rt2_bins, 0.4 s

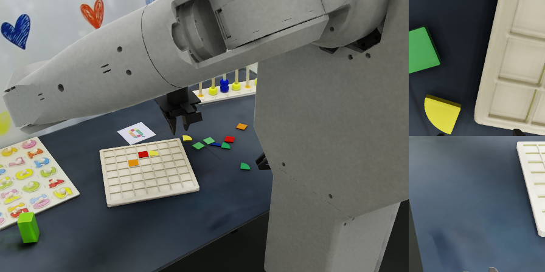R 190 -5 118, 38 86 -33, 91 -41 -1, 10. L 492 -1 52, 0 -1 -100, 23 97 -1, 34. Camera -370 612 779, 63 -51 -58, -63 -78 0

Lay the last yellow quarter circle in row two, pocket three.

0 128 128 128 128 128 128 225 129 111 123 128 126 68 155
